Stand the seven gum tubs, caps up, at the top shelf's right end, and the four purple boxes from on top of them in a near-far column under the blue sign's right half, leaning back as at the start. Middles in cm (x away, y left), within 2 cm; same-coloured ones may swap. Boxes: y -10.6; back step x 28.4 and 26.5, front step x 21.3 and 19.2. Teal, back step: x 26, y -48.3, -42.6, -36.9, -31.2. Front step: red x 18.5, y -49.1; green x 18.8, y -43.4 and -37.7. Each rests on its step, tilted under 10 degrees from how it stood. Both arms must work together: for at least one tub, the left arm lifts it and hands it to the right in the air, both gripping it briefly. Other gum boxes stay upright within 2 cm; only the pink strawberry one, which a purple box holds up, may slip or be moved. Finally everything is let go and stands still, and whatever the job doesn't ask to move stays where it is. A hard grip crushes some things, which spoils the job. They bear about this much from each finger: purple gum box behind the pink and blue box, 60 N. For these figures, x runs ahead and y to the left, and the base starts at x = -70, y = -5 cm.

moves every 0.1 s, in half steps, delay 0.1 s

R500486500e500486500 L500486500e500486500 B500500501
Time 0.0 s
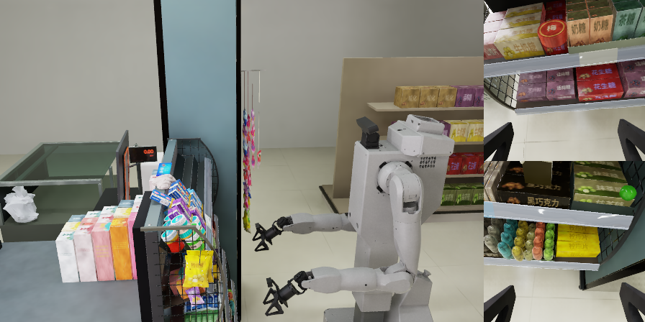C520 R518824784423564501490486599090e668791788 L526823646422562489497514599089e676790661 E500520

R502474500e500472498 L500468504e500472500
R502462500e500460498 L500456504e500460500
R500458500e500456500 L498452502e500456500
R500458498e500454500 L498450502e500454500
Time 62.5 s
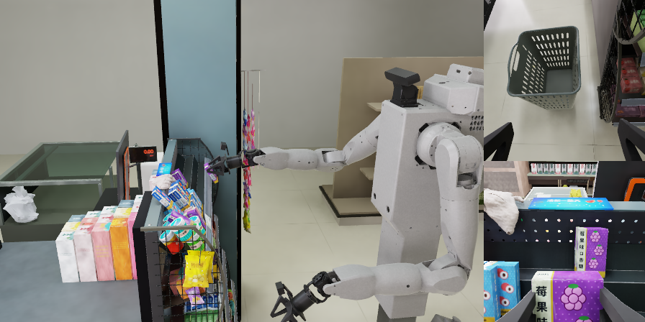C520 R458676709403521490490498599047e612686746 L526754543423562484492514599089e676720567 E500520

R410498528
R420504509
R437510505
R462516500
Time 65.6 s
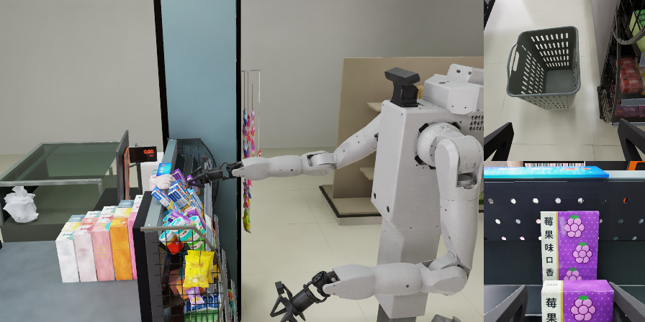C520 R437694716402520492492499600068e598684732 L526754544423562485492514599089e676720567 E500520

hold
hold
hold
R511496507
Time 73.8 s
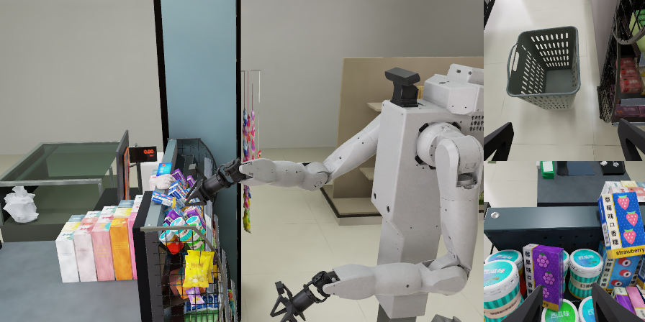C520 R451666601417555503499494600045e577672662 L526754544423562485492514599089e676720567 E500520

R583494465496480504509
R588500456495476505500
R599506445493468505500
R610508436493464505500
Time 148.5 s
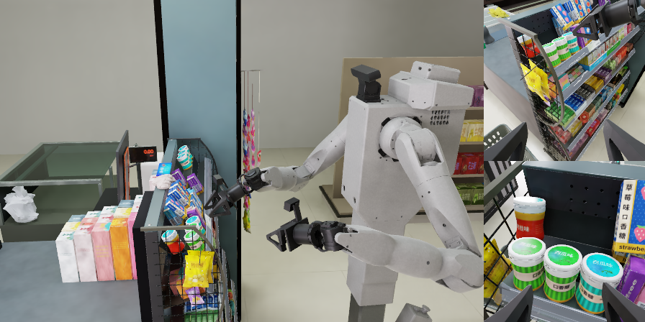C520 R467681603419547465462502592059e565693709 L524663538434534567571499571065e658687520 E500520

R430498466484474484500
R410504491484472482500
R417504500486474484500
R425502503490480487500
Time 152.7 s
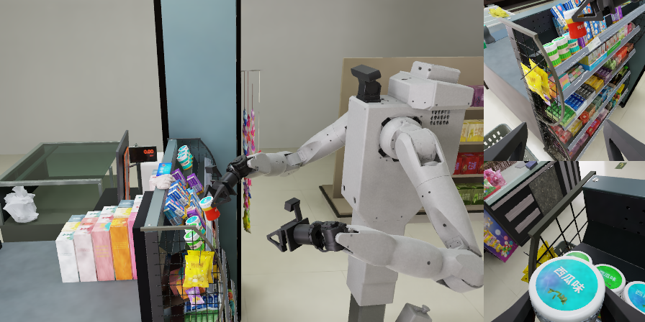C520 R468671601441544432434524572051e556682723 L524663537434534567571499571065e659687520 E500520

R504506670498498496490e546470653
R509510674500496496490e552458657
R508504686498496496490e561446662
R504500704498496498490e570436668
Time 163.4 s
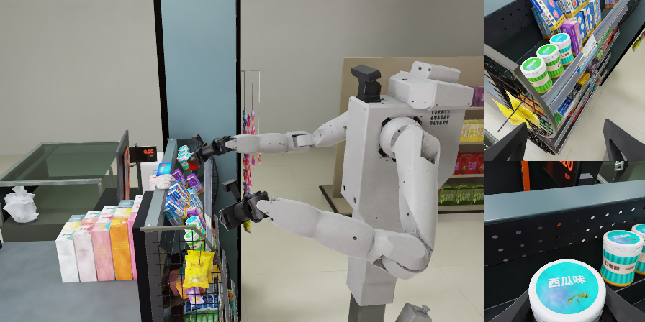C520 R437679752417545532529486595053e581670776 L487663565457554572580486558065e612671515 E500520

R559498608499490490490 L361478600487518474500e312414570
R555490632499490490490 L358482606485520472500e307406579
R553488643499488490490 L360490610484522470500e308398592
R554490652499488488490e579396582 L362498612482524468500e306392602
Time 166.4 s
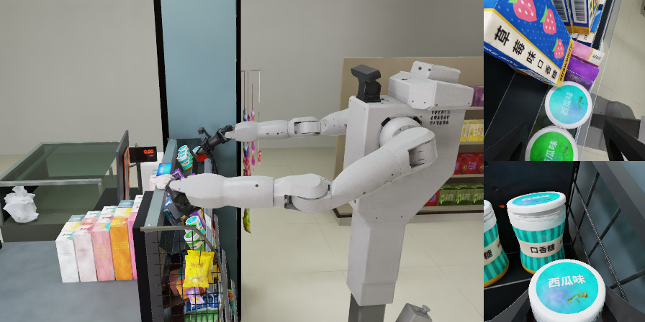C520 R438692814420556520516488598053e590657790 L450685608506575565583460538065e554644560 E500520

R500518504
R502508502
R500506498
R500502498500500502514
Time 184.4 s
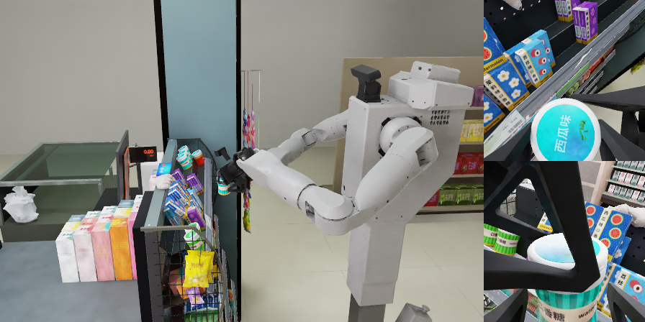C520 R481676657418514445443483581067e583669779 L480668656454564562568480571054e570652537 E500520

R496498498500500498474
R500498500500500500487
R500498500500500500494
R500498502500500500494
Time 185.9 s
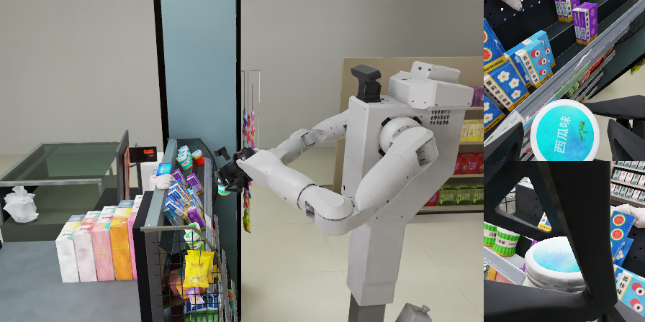C520 R479676656418515445443483580047e582670777 L480668657453563562567480571073e569651537 E500520

L501482488
L504474480
L524476467
L536470454e525440445
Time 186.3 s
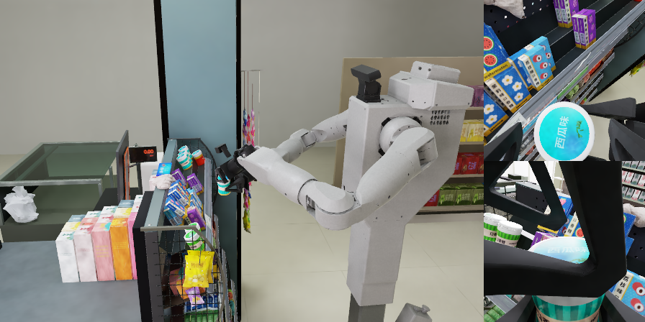C520 R479676656418515445443483580047e582670778 L481664655453563562568481571074e570646534 E500520

R499498510 L538480434498496500500e541438430
R496498520500502498500 L528476415498492504500
R491498545500506496500 L535496389498488504500
R484496569500510496500 L543520374496486502500
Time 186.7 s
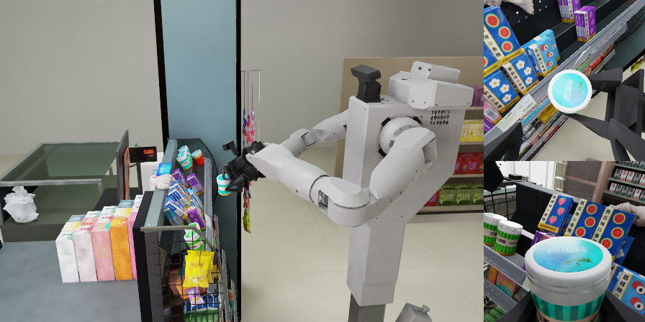C520 R479676657418516445443484581047e583669779 L488657643451562561567483572074e578638522 E500520

R478498602501516494500 L551530357496484503500e618476405
R476502618499518492500 L557532346496482503500e634474405
R471502638499522490500 L562530332496480503500e652470407
R470502648499522490500 L570530321496480503500e670468410
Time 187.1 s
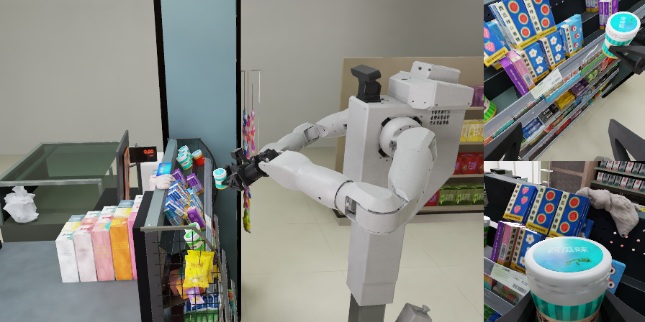C520 R475677676414520453451488586047e589662787 L495659621443562555561487578074e595636509 E500520

R471498656499524490500 L575532308495478505500e688464414
R471498660501526488500 L581534294495476505500e705458420
R474498654502528486500e544448539 L587534281495474505500e718450429
R476496652500528486500e540452533 L589534281495474505500e720444442
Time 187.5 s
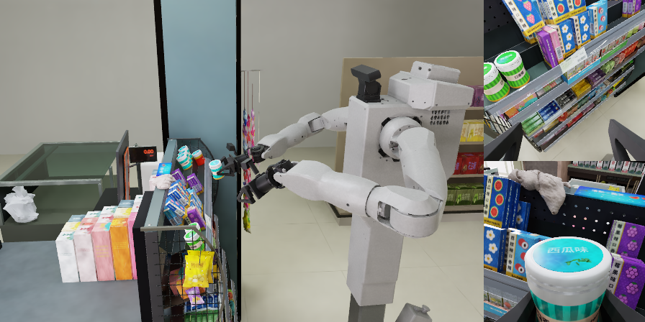C520 R469676705409527468465493593047e597652796 L502662600438561549555491583074e614633499 E500520

R489502593501518492500 L579530312497478506500e691448456
R491506596501518490500 L579526308497478506500e692442465
R493502558499510492500 L567524343498482504500e658450477
R488494587499516492500 L570522337497480506500e657446484
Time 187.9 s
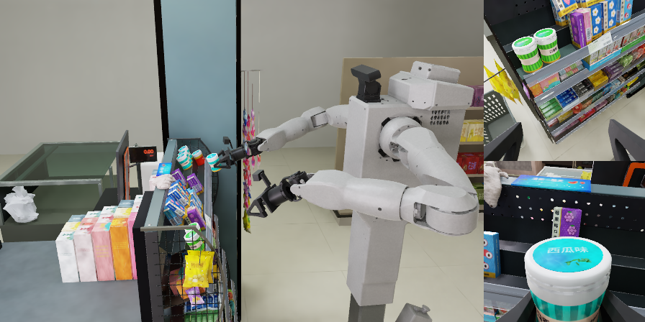C520 R466677725408534480478497597047e602646800 L510665579432560542549494587074e635627493 E500520

R488488569502514496500 L555518374498484504500e622458492
R476492588501516494500 L552510369499484506500e619454498
R466498603499516492500 L552512365499484506500
R441500610499514494500 L551522377500486504500e600452508
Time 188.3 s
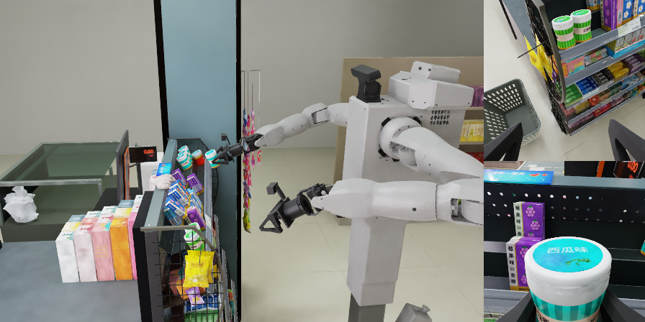C520 R464677738408537488486497599047e604642802 L518667559427559535542498591074e653622491 E500520

R421498605502510498500 L554532382500484500500e591452511
R411498586502506500500 L543530406500488498500e567462510
R413506558 L532522437502492498500
R424516533 L515512472502494498500
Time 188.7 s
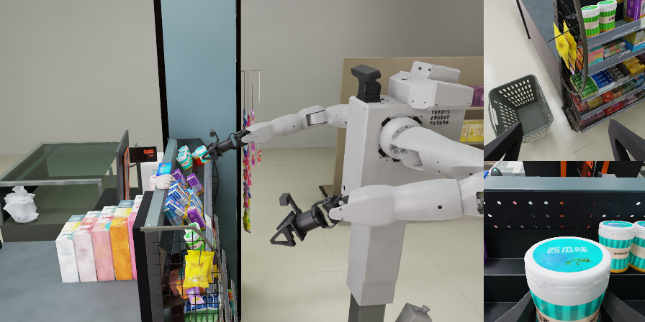C520 R448679761409541495493497600047e599645799 L525669540423558529536501593074e668615492 E500520

R435520518 L506508497
R455520505 L505508505
R472518495 L504508502
R486506496 L504506502
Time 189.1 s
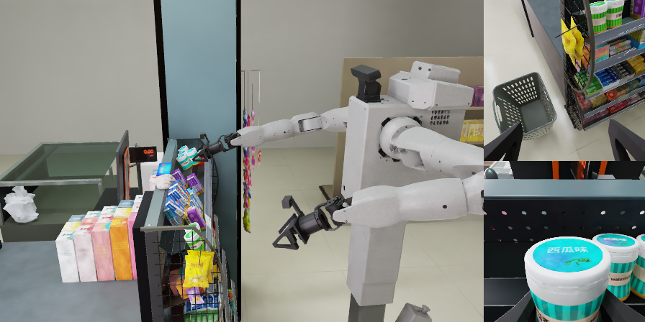C520 R437684764409541495493498600047e592652794 L526669537423558528535501594074e670614493 E500520

R494496497 L504506502
R496490502 L504504500
R498490502
R498492502
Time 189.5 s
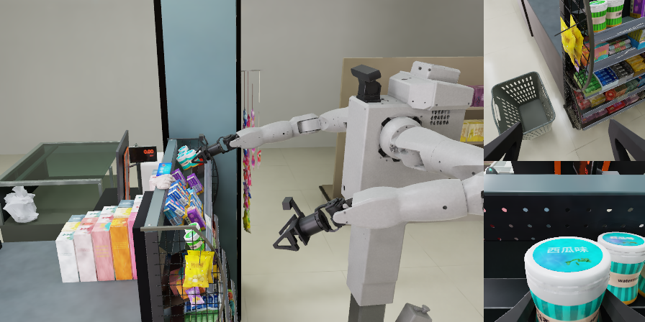C520 R436685763409541494493498600047e591653792 L526670538423558528534500594074e670614493 E500520

R500494500
R500496500
hold
hold
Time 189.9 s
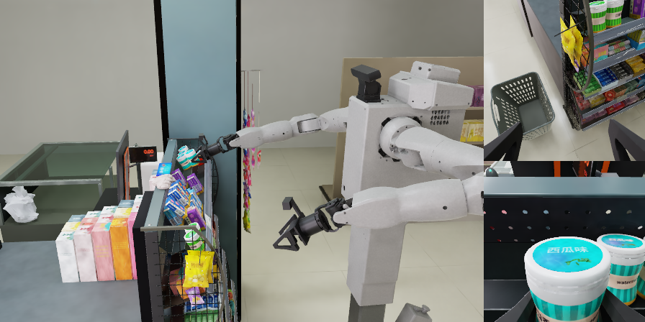C520 R436685763409541494493498600047e591653792 L526670538423557528534500594074e670614493 E500520

R492504499
R486510498
R470526500500504498500
R457540493500506496500
R455544491500506496500
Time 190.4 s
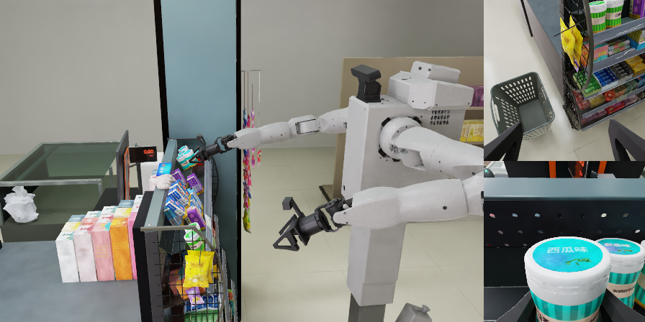C520 R433686765409540496494498600047e588654791 L526670538423557528534500594074e670614493 E500520

R459540487
R472528495
R481516504
R492506503
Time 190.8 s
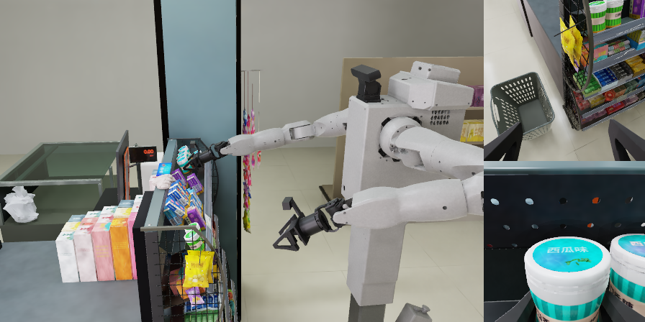C520 R425695763410543498496498600047e581660783 L526670538423557528534500594074e670614493 E500520

R496500503
R498498500500502500514
R500498500500502500511
R500500500500500500506
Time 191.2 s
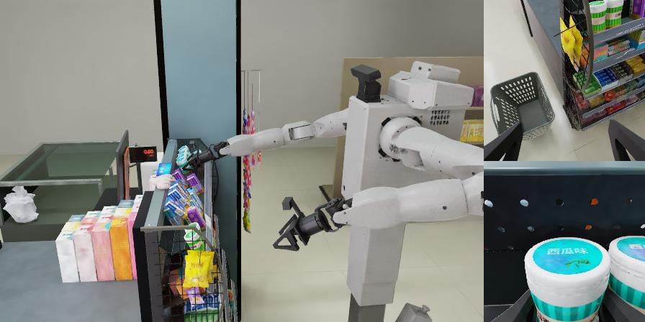C520 R424695764409542498497497600054e580660782 L526670538423557528534500594074e670614493 E500520

hold
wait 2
R511496505
R521490511
R545478513
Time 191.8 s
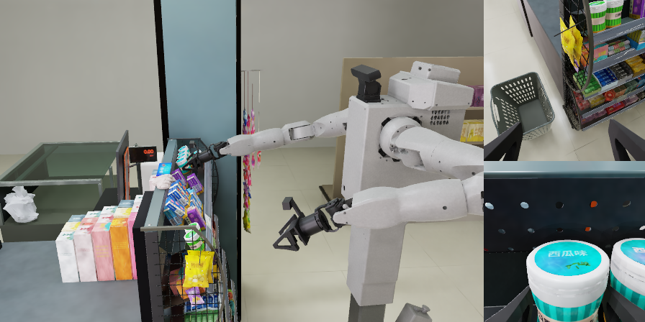C520 R425695764409542498496498600058e581660784 L526670538423557528534500594074e670614493 E500520

R564468522
R569468508502502498513
R563474494502502500513
R564472453502498502508
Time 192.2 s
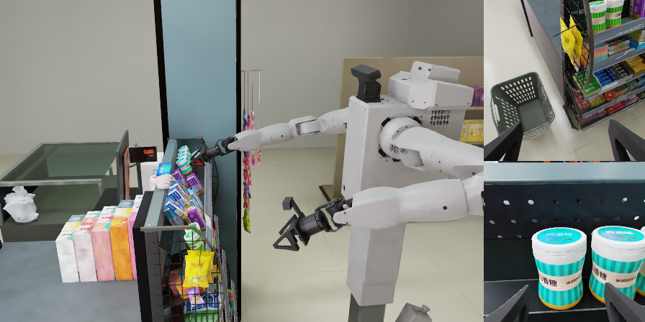C520 R435688765409542499498497600066e590655791 L526670538423557528534500594074e670614493 E500520

R570474422
R579468395500496502500
R586464383500496504500
R576468368500490502488
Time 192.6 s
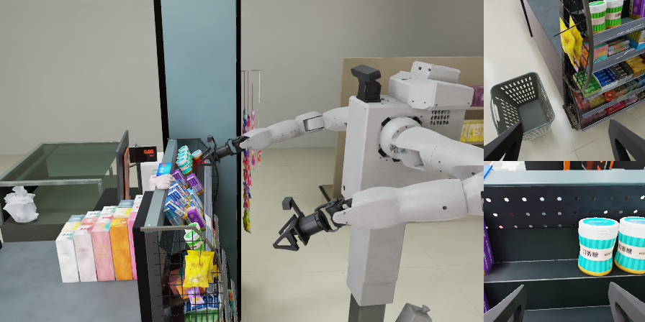C520 R449682749408540499498497600070e596651796 L526670538423557528534500594074e670614493 E500520

R560476364500486500488
R539486356498482496494
R527492344499478494500e465556458
R522492335497476494500e454564446
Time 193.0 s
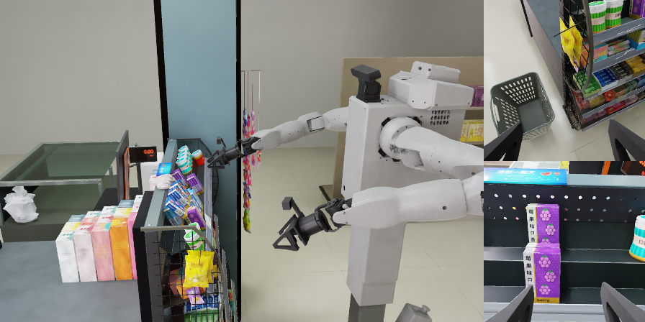C520 R460678724409541491489497599057e595653794 L526670538423557528535500594074e670614493 E500520

R521494335496478496500
R523500338499480494500
R519490339498482496500
R517486339496486498500
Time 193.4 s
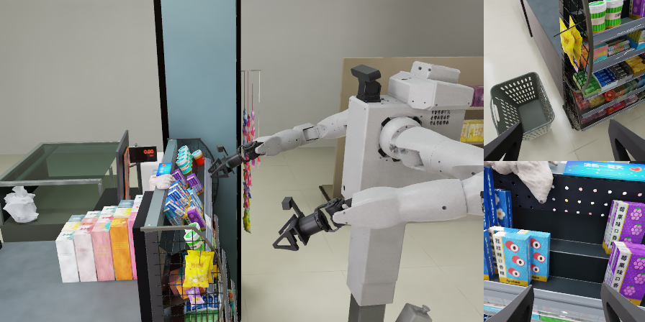C520 R464679693413545479475498597057e586665783 L526670538423557528535500594074e670614493 E500520

R517490337496488498500
R519498335496492496500
R520500331e445572369
R520500327498502498500e449576349
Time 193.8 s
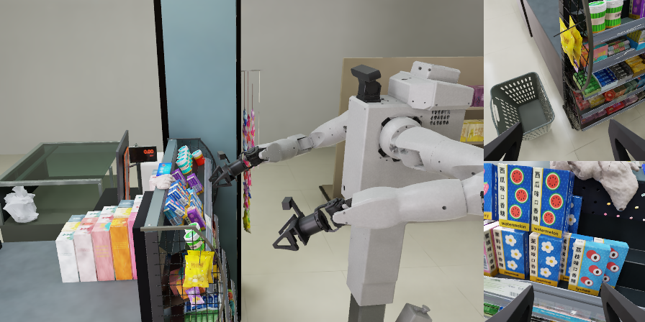C520 R467678665416546473469500595057e575675766 L526670538423557528535500594074e670614493 E500520

R522508313498506496500e452576327
R526514294498506496500e455574303
R529516274499506494500e501618234
R527528272497510494500e537630200
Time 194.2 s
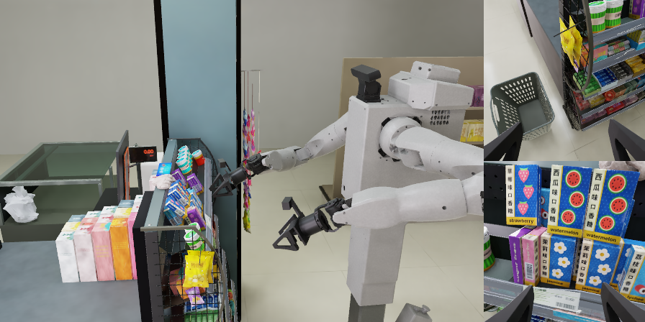C520 R469679645415547475472500596057e570685747 L526670538423557528535500594074e670614493 E500520

R526546265497514492500e565630171
R525572267497518488500e588620164
R526588265498520486500e596604163
R511592284498520486500e589580188
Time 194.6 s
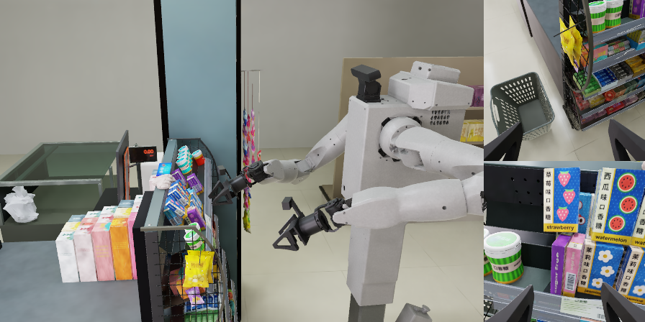C520 R469680631415546476474500596057e570694729 L526670538423557528535500594074e670614493 E500520

R499596303498520486500e580558215
R490590330497516488500e570542250
R485584353499512488500e559528288
R492570380499508490500e550518331
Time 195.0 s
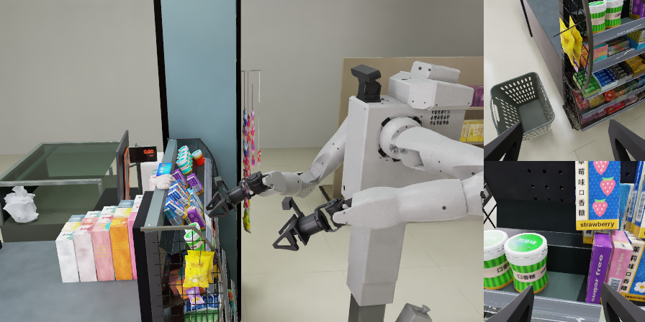C520 R467687616414548482480502598057e575701705 L526670538423557528535500594074e670614493 E500520

R501556407499506490500e539510374
R506538434499502492500e528504417
R508520463e515500459
R505504491
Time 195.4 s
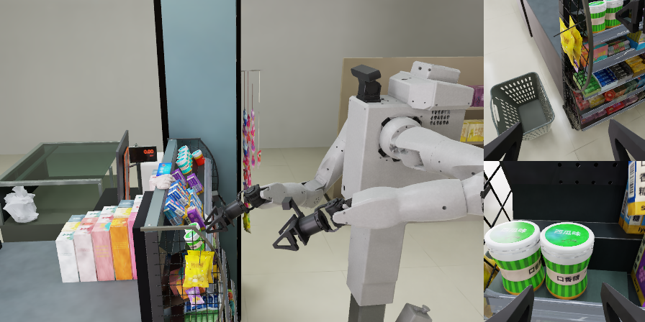C520 R466695601416551483482503598057e580703687 L526670538423557528535500594074e670614493 E500520

R497500510
R497500508
R499500506
R499500506
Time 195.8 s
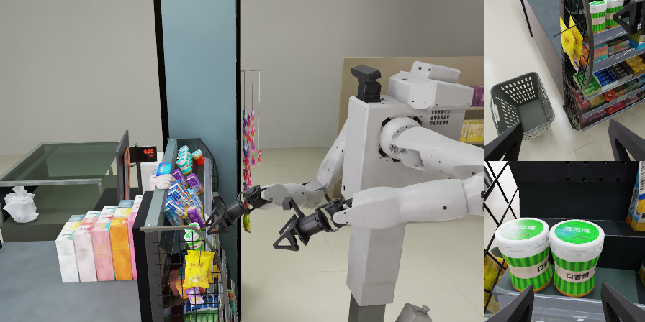C520 R467695601416552483482504598057e581703686 L526670538423557528534500594074e670614493 E500520

R500500504
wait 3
R490502499
R478508497
R466516494
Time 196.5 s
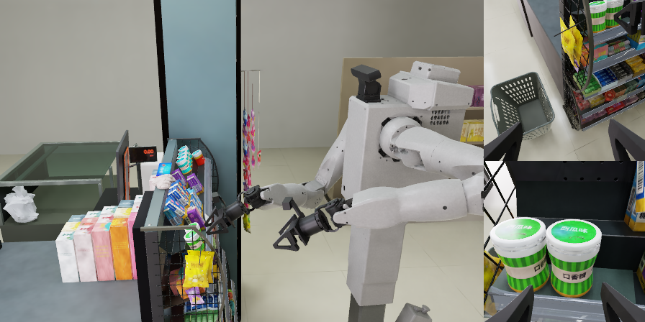C520 R466696601416552483483503598057e580703686 L526670538423557528534500594074e670614493 E500520

R457516493500502502500e486484480
R461514493e488486478
R473514491
R481508488
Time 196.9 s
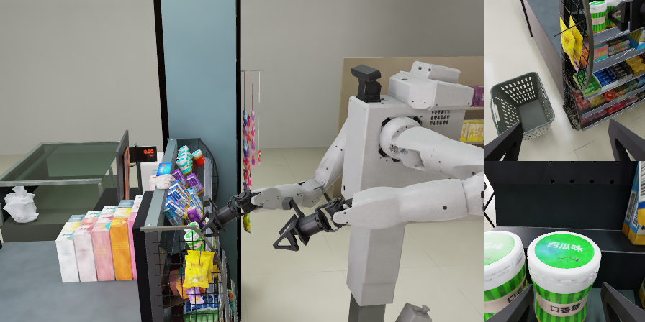C520 R458700603415551486485502599058e578701684 L526670538423557528534500594074e670614493 E500520

R481506494
R489502495500498500484
R497498494500498500484
R501496494500500500491
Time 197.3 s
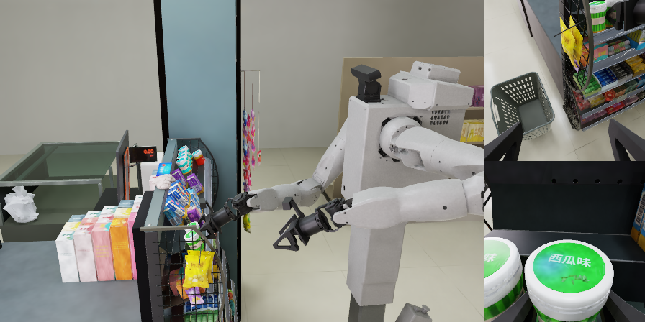C520 R454702602416551485484503599050e576699684 L526670538423557528534500594074e670614493 E500520

R501496494498500500494
R498486498498500500494
R496476503500500500494
R503460512500500502504
R506446521
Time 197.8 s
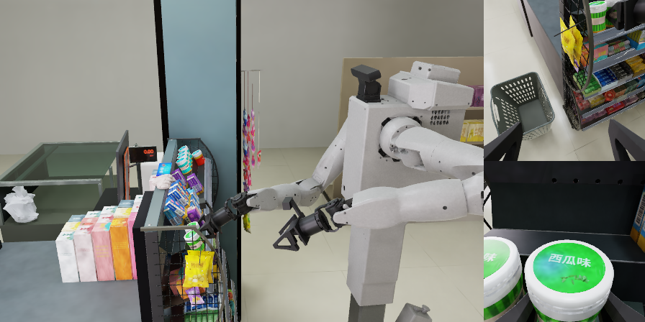C520 R454701602416552485484502599048e576699684 L526670538423557528534500594074e670614493 E500520

R531438524497500506500
R553448532499500506500
R566456536499498506500e552536520
R566464538e556536519
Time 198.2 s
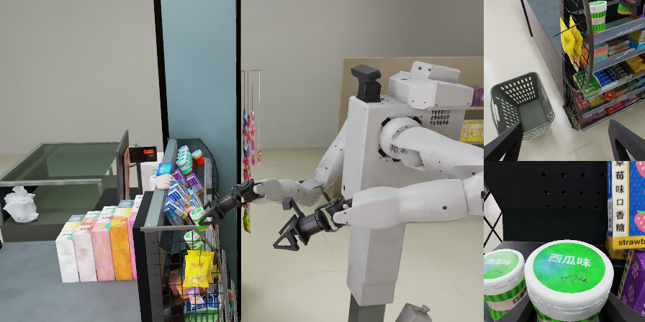C520 R461689607414548484483502599048e578702687 L526670538423557528534500594074e670614493 E500520

R546472554500496504500
R527476564500490504500
R504484603502488502500
R492490634504490500500e508506616
